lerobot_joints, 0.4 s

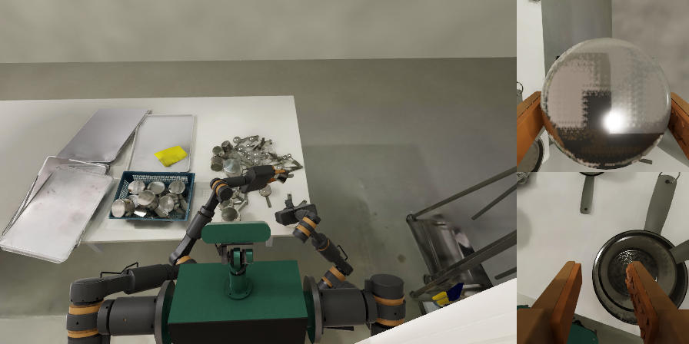R joints 150 -98 46 115 8 -116 -145, 431 -191 111, 51 20 -83, 30 -95 -4, 24. L joints -139 -126 124 -81 -19 59 -53, 554 -158 208, 34 -88 -33, -3 -36 93, 59. Camera -163 -27 1265, 57 -4 -82, -4 -100 2
{"right_j1.pos": 150.4, "right_j2.pos": -97.6, "right_j3.pos": 45.6, "right_j4.pos": 115.0, "right_j5.pos": 7.7, "right_j6.pos": -116.3, "right_j7.pos": -145.0, "right_grip.pos": 33, "left_j1.pos": -139.1, "left_j2.pos": -125.7, "left_j3.pos": 124.5, "left_j4.pos": -81.4, "left_j5.pos": -19.3, "left_j6.pos": 58.7, "left_j7.pos": -53.2, "left_grip.pos": 82}

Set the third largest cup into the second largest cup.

{"right_j1.pos": 150.4, "right_j2.pos": -97.6, "right_j3.pos": 45.6, "right_j4.pos": 115.0, "right_j5.pos": 7.7, "right_j6.pos": -116.3, "right_j7.pos": -145.0, "right_grip.pos": 32, "left_j1.pos": -138.3, "left_j2.pos": -125.4, "left_j3.pos": 123.9, "left_j4.pos": -82.8, "left_j5.pos": -20.4, "left_j6.pos": 57.1, "left_j7.pos": -53.6, "left_grip.pos": 67}
